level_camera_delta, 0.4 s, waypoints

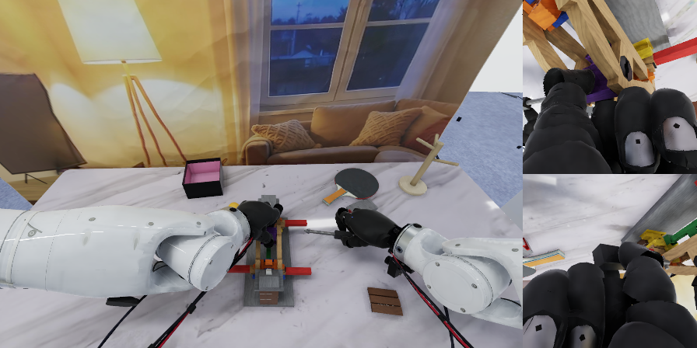R 192 497 298, -50 86 8, -16 0 -99, 13, tips -50 -118 188, -40 -138 195, -50 -116 104, -25 -109 113, -14 -106 107. L 16 482 300, 50 87 1, 3 -2 100, 14, tips -16 125 205, -5 135 201, -23 116 122, -2 109 119, 11 106 112. Camera 619, -1 69 72, 100 2 0

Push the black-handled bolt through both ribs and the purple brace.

R463496498500486500487t500500500i500500500l500500500 L500500500500500500486t500500500i500500500l500500500
